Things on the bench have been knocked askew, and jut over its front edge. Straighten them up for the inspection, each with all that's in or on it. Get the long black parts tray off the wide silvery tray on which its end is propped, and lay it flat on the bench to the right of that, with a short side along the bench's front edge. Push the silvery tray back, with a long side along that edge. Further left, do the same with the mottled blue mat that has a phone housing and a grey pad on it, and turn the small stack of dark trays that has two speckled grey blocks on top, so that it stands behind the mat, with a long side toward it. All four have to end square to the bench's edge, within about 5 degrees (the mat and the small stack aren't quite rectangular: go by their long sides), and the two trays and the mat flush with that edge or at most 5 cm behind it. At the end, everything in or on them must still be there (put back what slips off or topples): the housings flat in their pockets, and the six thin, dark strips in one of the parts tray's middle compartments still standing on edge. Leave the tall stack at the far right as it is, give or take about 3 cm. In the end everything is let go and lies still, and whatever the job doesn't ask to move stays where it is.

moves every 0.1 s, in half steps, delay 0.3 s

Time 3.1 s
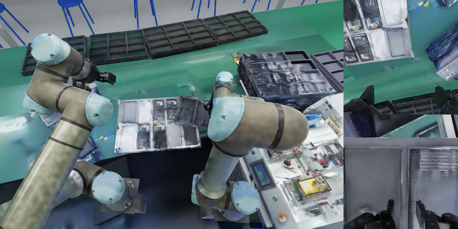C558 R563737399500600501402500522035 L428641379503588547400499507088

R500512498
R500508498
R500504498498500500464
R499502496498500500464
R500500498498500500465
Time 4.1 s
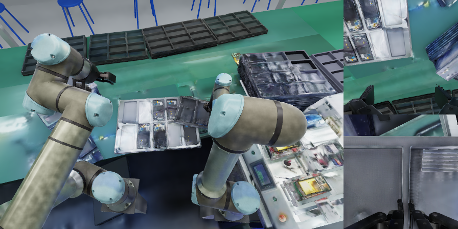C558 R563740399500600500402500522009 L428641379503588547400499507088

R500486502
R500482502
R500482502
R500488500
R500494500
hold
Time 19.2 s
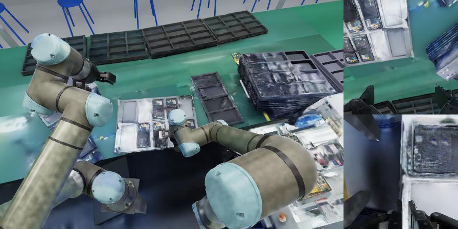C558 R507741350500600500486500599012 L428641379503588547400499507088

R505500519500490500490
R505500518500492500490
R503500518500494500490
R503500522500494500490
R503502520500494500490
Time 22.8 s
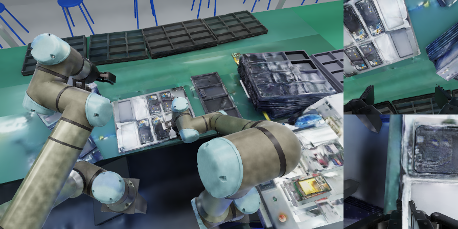C558 R509741364500600500469500595012 L428641379503588547400499507088

R500494500
R500488500
R500476500500498500505
R500470502500498500505
R500468502500500500517
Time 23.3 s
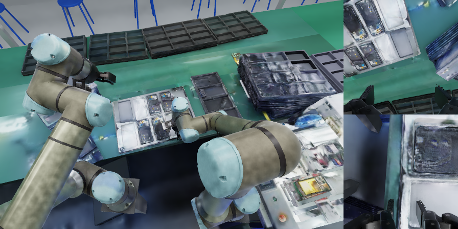C558 R509741364500600500469500595035 L428641379503588547400499507088

R500470502500500500513
R500470502500500500525
R500468502500500500514
R500468502500500500526
R500468500500500500514
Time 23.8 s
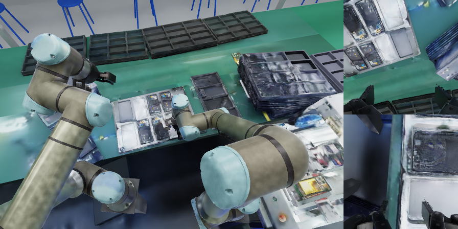C558 R509735364500600500469500595053 L428641379503588547400499507088

R500472500502500500520
R498478500502500500509
R498488502500500500508
R498494502
hold
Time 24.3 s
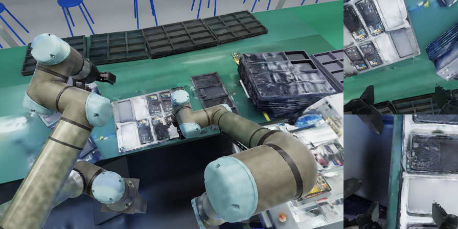C558 R510728364500600500469500595087 L428641379503588547400499507088

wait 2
L498500502
L493504507499502504500
L482508517495506507500
L472512526494510511500
L460518532490512514500
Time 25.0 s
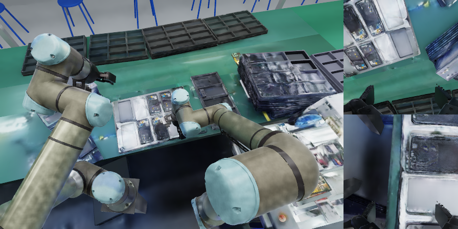C558 R509728364500600500469500595087 L427642379502588547400499507088

L449524540488514518500
L438530543486516518500
L426536547485520518500
L414542549482522517500
L402550549480524517500
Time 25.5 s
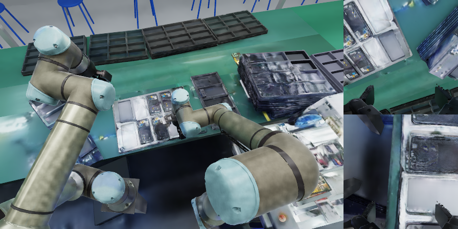C558 R509728364500600500469500595087 L418646387496592540402488517088

L389558545478524515500
L380566540478526513500
L371572533477526509500
L364578524477528505500
L361582514478526503500
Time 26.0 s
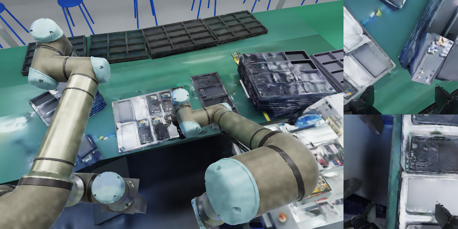C558 R509728364500600500469501595087 L395658397491596526409481538088

L359586504478526501500
L360588494480526499500
L364588485481526497500
L373586476485524494500
L385582472487522494500
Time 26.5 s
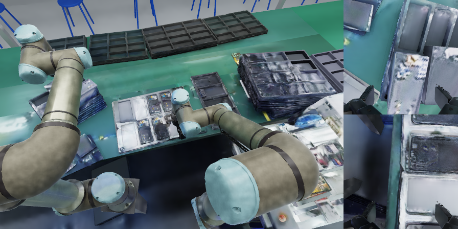C558 R509728364500600500469501595087 L364676400492599511420487559088

L396574469489518494500
L411566469491516493500
L429554472493512493500
L448542477495510495500
L470526486498506498500
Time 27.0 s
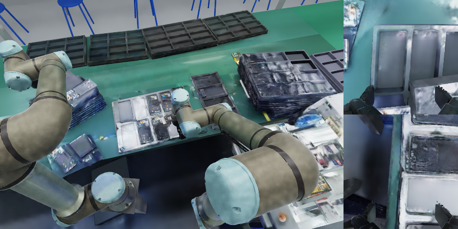C558 R509728364500600500469501595087 L337695393498600501431498572088

L485512492
L496504499
hold
hold
hold
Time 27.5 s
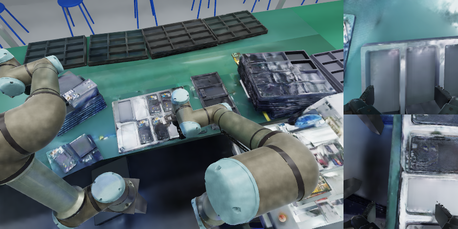C558 R509728364500600500469501595087 L332699391500600500434500575088

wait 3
L500504500500500500495
L500508500500500500495
L500518500500500498483
L500524500500500498487
L500528500500500500475
L500528498500500500486
L500528498500500500474
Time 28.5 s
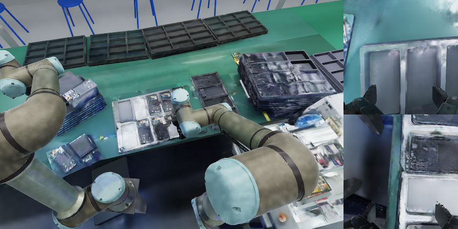C558 R509728364500600500469501595087 L332702390500600500434500575070

L500530500500500500486
L500520500500500500488
L500518500500500500492
L500516502500500500492
L500518502500500500492
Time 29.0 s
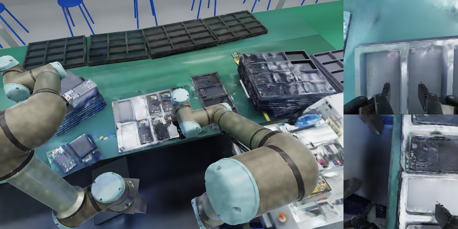C558 R509728364500600500469501595087 L332709390500600500434500575044

L500516500
L502516500
L500516500
L500514502
L500512502
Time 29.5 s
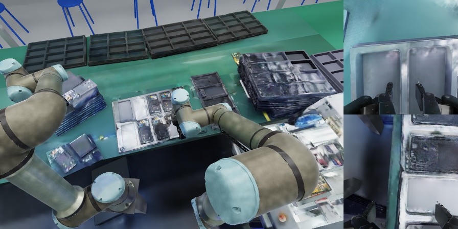C558 R509728364500600500469501595087 L332712390500600500434500575036

L502512500
L502512500
L500510500
L500508502
L500506502
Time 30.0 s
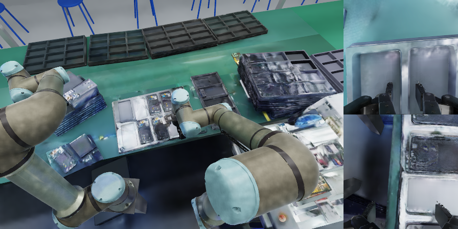C558 R509728364500600500469501595087 L332715390500600500434500575036

L502506500
L500506500
L500508500
L500506502
L500502500500500500464
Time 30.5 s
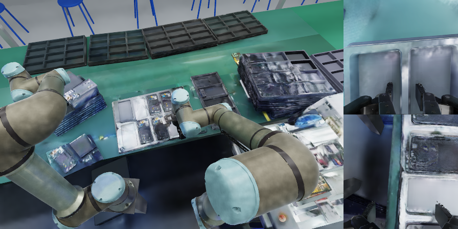C558 R509728364500600500469501595087 L332717390500600500434500575036

L502498500500500500464
L500498500500500500466
L500496500500500500483
L502496500500500500490
L502496500500500500490
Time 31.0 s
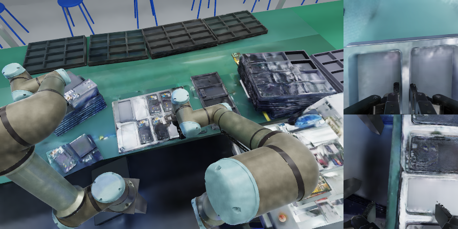C558 R509728364500600500469501595087 L332718390500600500434500575011

L500494502502500500490
L500494502
L500490502
L498488502
L498490500
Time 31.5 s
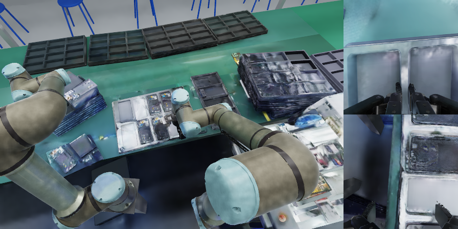C558 R509728364500600500469501595087 L332717390500600500434500575011

L498492500
L500494500
L500496500
hold
hold
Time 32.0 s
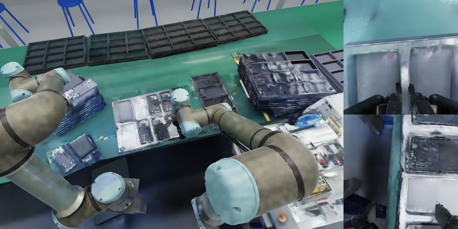C558 R509728364500600500469501595087 L332716390500600500434500575011

hold
L496498503500502500490
L495498505500506500490
L487500510500512500490
L486504512498516500490
L481504519500520500490
L479502521500524500490
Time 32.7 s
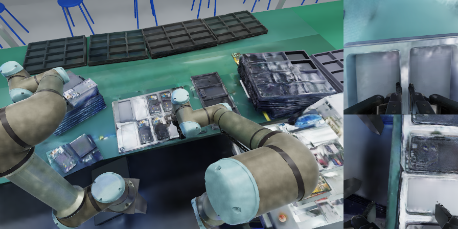C558 R509728364500600500469501595087 L331715391500600500436500577011

L477504524500524500490
L479504523498524500490
L479504523498522498490
L479504525500520498490
L481504525500518498490
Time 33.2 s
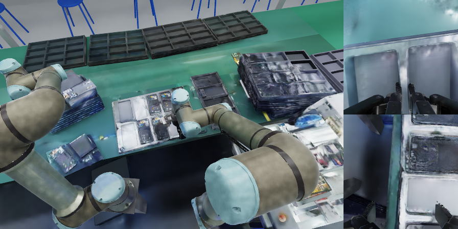C558 R509728364500600500469501595087 L326715395500600500450500587011

L483506525500516500490
L488504516500512500490
L490504516500510500490
L490504516500510500490
L488504518498512500490
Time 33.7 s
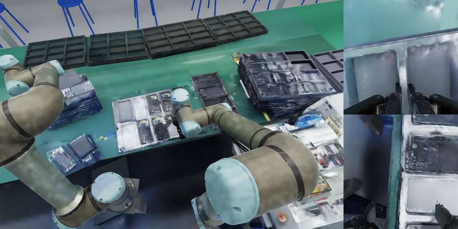C558 R509728364500600500469501595087 L322714401500600500463500593011

L490506516498512498490
L492504515498510498490
L494506515500510498490
L494504513500508500490
L496504511500508500490
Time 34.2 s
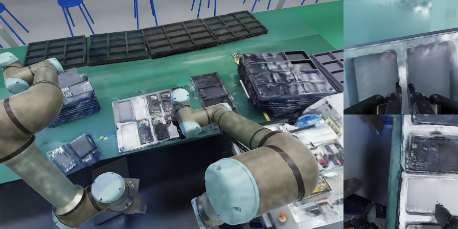C558 R509728364500600500469501595087 L319714404500600500470500595011

L496504511500506500490
L497506510500506500490
L497506510500506500490
L497504510498506500490
L497504510498506498490
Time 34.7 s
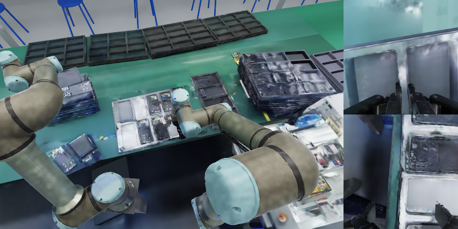C558 R509728364500600500469501595087 L318714407500600500475500597011

L499504508
L501506506500504498490
L499506504
L499506506500504500490
L499506506
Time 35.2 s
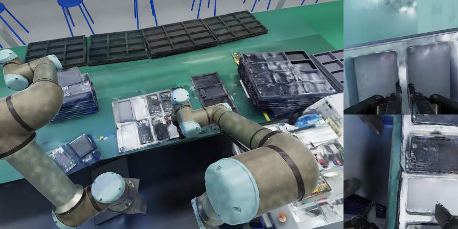C558 R509728364500600500469501595087 L317714408500600500478500598011

L499506504500504500490
L499506506
L499506506500504500490
L499506506
L501506506498504500490
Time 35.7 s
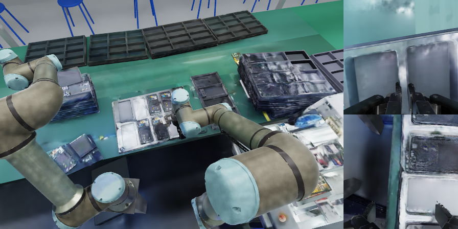C558 R509728364500600500469501595087 L317714409500600500480500598011

L501508504
L503508504
L502510502
L502510502
L502508502
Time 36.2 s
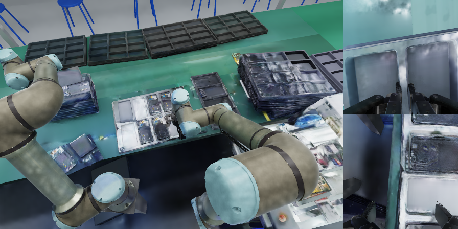C558 R509728364500600500469501595087 L316715410499600500482500598011

L502506502
L502506502
L502506502
L502504502
hold
hold
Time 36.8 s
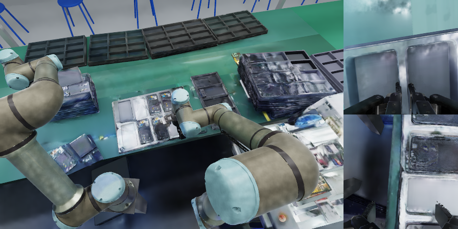C558 R509728364500600500469501595087 L316716410500600500482500598011

L500500500500502500525
L500498500500502500525
L500498500500502500525
L498498498500498500514
L498492498
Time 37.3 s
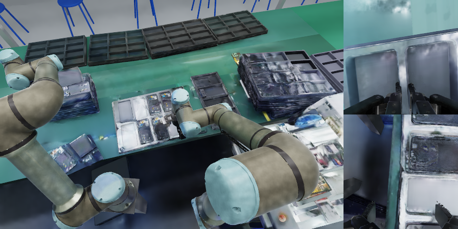C558 R509728364500600500469501595087 L317716411500600500483500599022

L498484498
L500476498500500500505
L498468498502500500505
L498466498502500500518
L498466498500500500514
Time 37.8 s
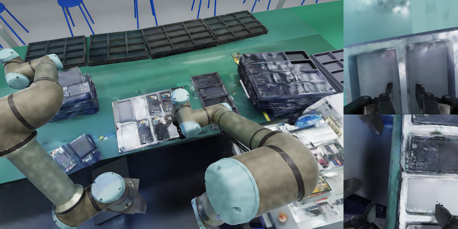C558 R509728364500600500469501595087 L317713411500600499483501598039

L498466500500500500525
L498466500500500500513
L500466500500500500525
L500466498500500500513
L500470498500500500520
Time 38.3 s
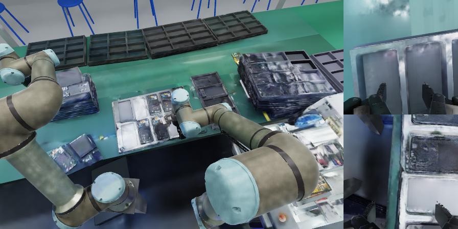C558 R509728364500600500469501595087 L316707411500600500482500598067

L498474500500500502508
L498484500500500500507
L498492500
L500496500
hold
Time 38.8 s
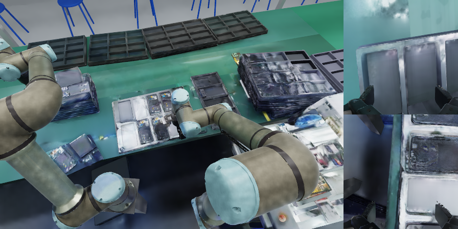C558 R509728364500600500469501595087 L316701411500600500482501598088

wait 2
L499500494500502500500
L502500484500506500500
L506500469500512500500
L507496452502518502500
L511498436502524502500
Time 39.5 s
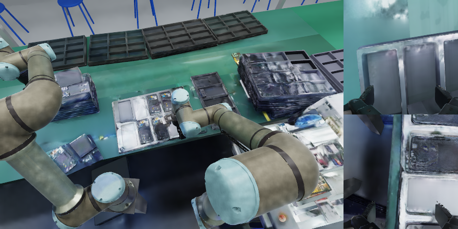C558 R509728364500600500469501595087 L317702409501600499485501599088

L514498419500530502500
L521500406500534500500
L525502395500538500500
L532506384502542500500
L539512377500546500500
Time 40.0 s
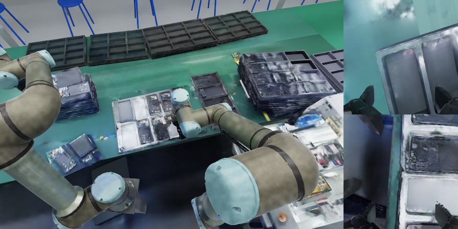C558 R509728364500600500469501595087 L319702395500600500503500600088

L545516368500548500500
L551522365500550500500
L556528358502552502500
L562534359502552502500
L568540359500552500500
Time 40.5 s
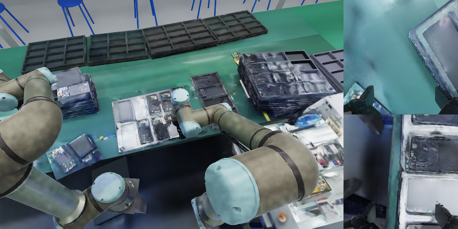C558 R509728364500600500469501595087 L330706364501600500542500591088

L573544362500552500500
L575548364500552500500
L576552370500550502500
L575554378500548500500
L575556388500544500500
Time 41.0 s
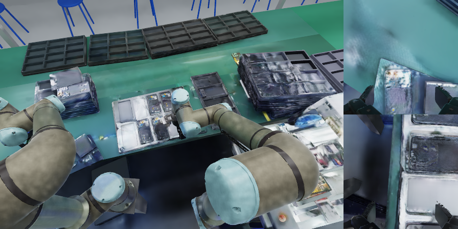C558 R509728364500600500469501595087 L344714335500600500572500570088

L572554397500542500500
L568552409500538502500
L561548420500534502500
L553542434500528500500
L543536447500522500500
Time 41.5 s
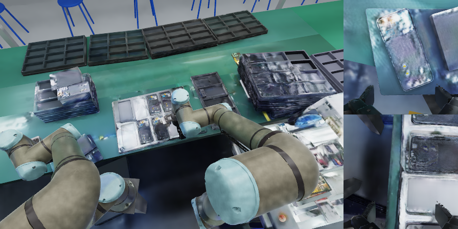C558 R509728364500600500469501595087 L361727310500600500591500541088

L531526461500516500500
L519516477500510500500
L506506489
hold
hold
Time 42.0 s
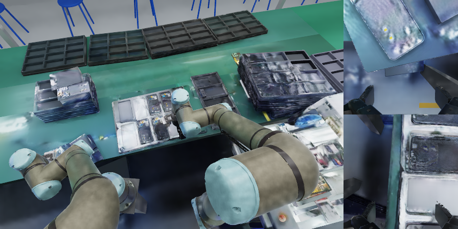C558 R509728364500600500469501595087 L370734299500600500597500525088

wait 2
L500504500
L500510502
L501518504
L499526504
L499530506
L497530507
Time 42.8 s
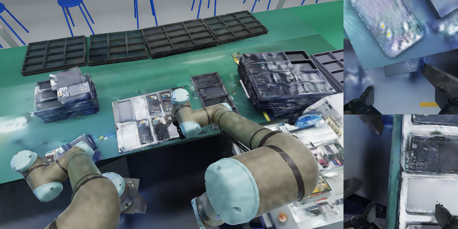C558 R509728364500600500469501595087 L370736299500600500597500525088

L499530506
L499530504
L501530504
L499530504
L498520512
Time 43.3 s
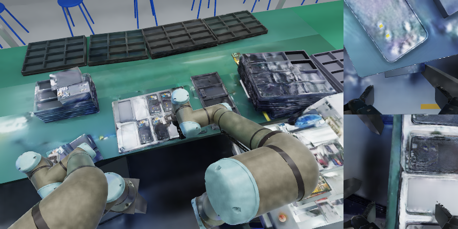C558 R509728364500600500469501595087 L369743300500600500597500525088

L495512521
L492502527
L488500530
L488498530
L489498532
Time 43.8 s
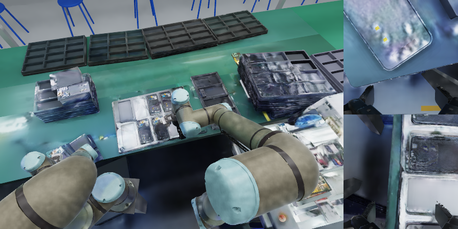C558 R509728364500600500469501595087 L369747303500600499597500525088

L489500532
L488500530
L491500522
L493498519
L493498519
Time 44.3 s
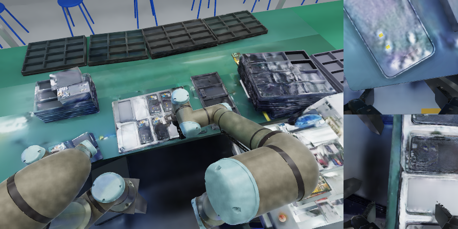C558 R509728364500600500469501595087 L366747309500600499597500525088

L491498522
L493500519
L493500519
L495500519
L494498517
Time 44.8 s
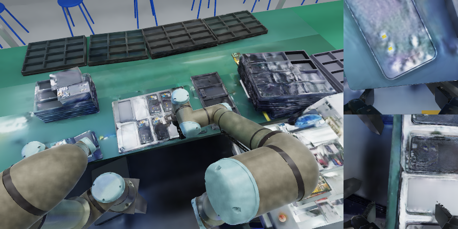C558 R509728364500600500469501595087 L364747313500600499597500525088

L494498515
L494498515
L496500513
L498500512
L497500510
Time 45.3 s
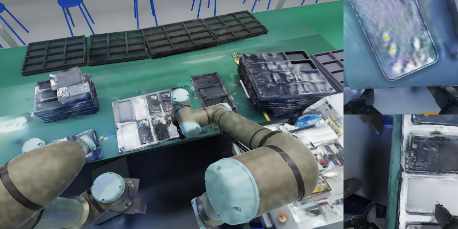C558 R509728364500600500469501595087 L363747316500600499597500525088

L497498510
L497498508
L497498508
L497500508
L497500508
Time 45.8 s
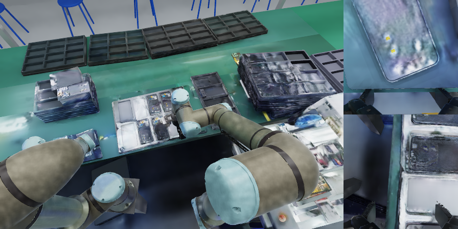C558 R509728364500600500469501595087 L363747318500600499597500525088

L497500508
L497498508
L497498508
L499500508
L499500508
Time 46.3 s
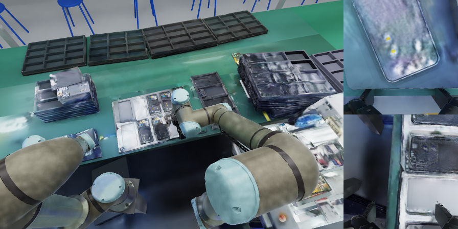C558 R509728364500600500469501595087 L362747319500600499597500525088

L499500508
L497498508
L499500506
L499498506
L498500502
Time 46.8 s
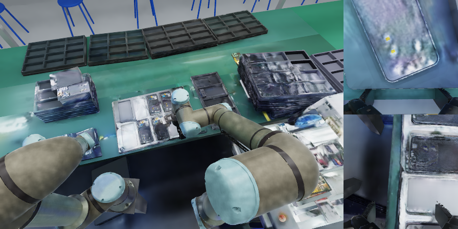C558 R509728364500600500469501595087 L362747320500600499597500525088

L498500502
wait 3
L501494496
L503490490
L504482487
L504478485
L503472490
L501468494
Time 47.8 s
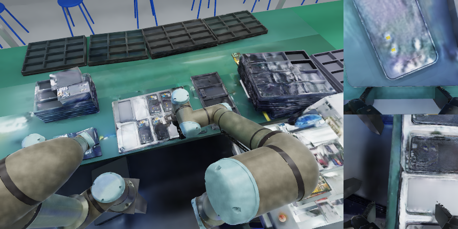C558 R509728364500600500469501595087 L362745320500600500597500525088

L501468496
L501468496
L499468496
L499468496
L499472496
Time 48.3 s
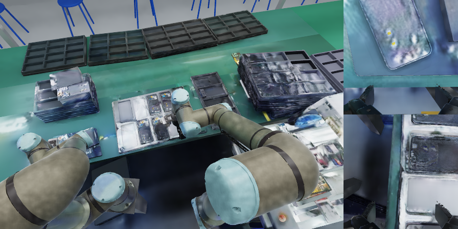C558 R509728364500600500469501595087 L363739318500600499597500525088

L502478498
L500488498
L500494500
hold
hold
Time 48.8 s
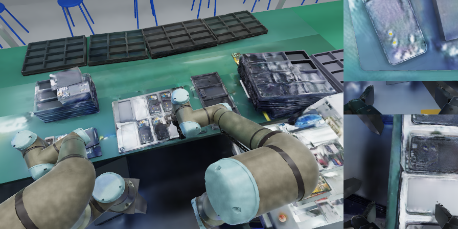C558 R509728364500600500469501595087 L363733318500600500597500525088

hold
hold
hold
hold
hold
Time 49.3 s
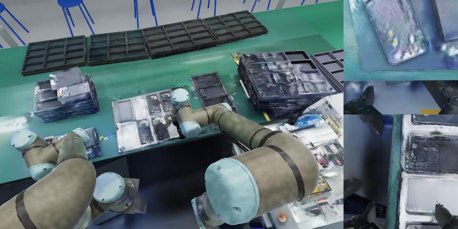C558 R509728364500600500469501595087 L363733318500600500597500525088

hold
hold
hold
hold
hold
